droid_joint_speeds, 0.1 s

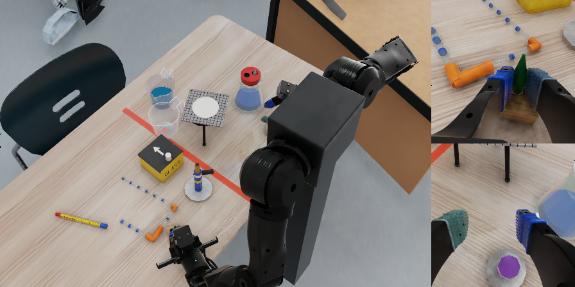R joints -9 71 -54 98 50 -11 27, 223 -215 117, 78 35 -52, 45 -89 7, 43. L joints 17 -30 10 52 -8 -23 -48, 209 208 38, 85 -42 -33, -44 -90 1, 12. Camera -186 544 1206, 35 -44 -83, -78 -63 1

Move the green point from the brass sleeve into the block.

[-0.21, -0.28, -0.06, -0.64, 0.05, 0.24, 0.72, 0.52, 0.00, 0.00, 0.00, 0.00, 0.00, 0.00, 0.00, 1.00]
